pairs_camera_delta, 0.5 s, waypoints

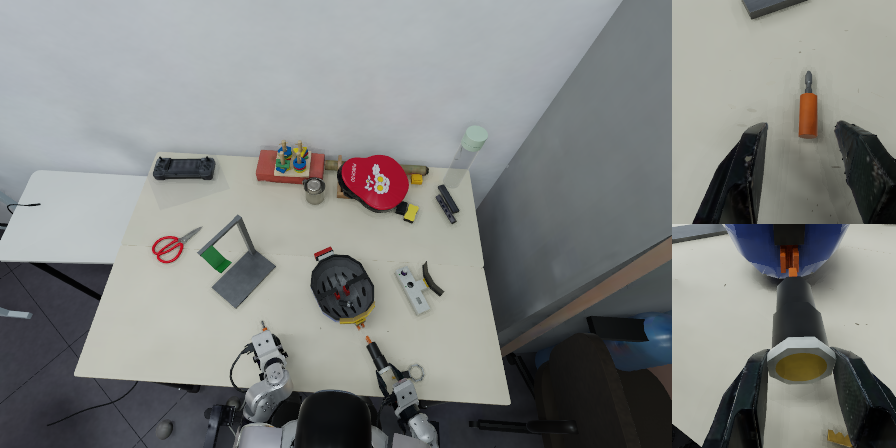R 129 389 936, -44 -60 66, 89 -38 25, 36. L -196 324 981, -35 -32 88, 90 -36 24, 41. Camera 1061, 2 -49 -87

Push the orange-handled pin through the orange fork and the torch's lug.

R: position x=+1 y=+0 z=+0 rotation rx=-0.3 ry=+0.3 rz=+0.1 grip=-11 | L: position x=+7 y=+2 z=-1 rotation rx=-0.1 ry=+1.3 rz=+1.0 grip=-1
